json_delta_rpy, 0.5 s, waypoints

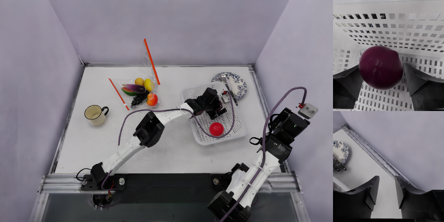R 189 -492 246, 66 -66 -35, -71 -71 0, 34. L 404 -273 31, 41 -74 -54, -91 -36 -19, 84. Camera -170 2 944, 52 1 -86, 0 -100 -1

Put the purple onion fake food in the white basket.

{"right": {"rotation": {"roll": -0.1, "pitch": -0.1, "yaw": 0.0}, "grip": 0.41}, "left": {"position": {"x": -12.0, "y": 31.5, "z": 63.3}, "rotation": {"roll": -0.2, "pitch": 0.2, "yaw": 3.7}}}
